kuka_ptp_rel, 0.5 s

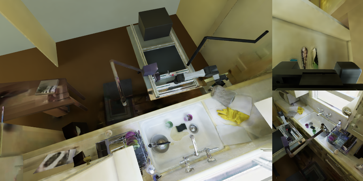R joints 79 164 109 3 20 -28, 189 549 -162, 45 51 -74, 85 2 53, 35. Camera 452 -618 1313, -36 12 -93, 31 95 0

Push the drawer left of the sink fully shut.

PTP_REL {A1 0.09, A2 -8.94, A3 -2.04, A4 -4.58, A5 -0.72, A6 1.12}
GRIP(35.6)
